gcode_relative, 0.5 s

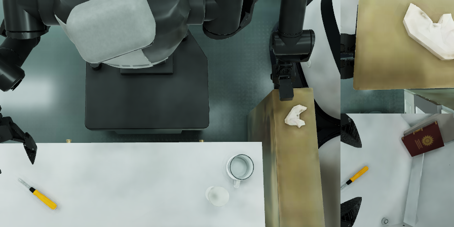R 373 -340 222, 77 22 -60, 27 -96 0, 92. L 66 545 -151, 27 20 -94, 2 -98 -21, 3. Camera 393 103 1426, -15 0 -99, 1 100 0

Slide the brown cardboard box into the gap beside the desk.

T2 G91 G1 X1.5 Y0.0 Z2.9 A-0.3 B0.3 C0.1 S3.9
